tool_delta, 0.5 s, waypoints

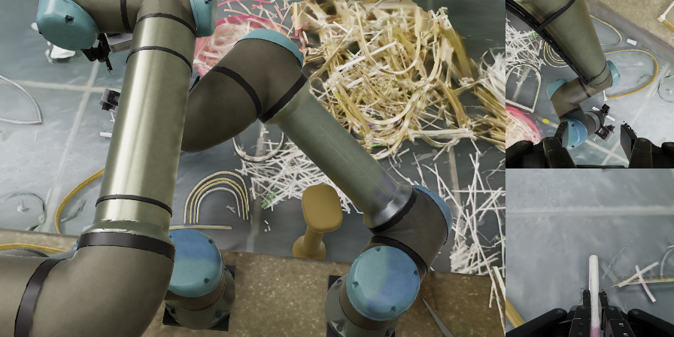R -385 1162 779, -47 88 6, 14 1 99, 11. L -241 685 630, -6 99 13, -92 -1 -39, 59. Camera 1191, 0 87 50, 100 0 0

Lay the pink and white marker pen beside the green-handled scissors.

R519501467500501500489 L500500500500500500501
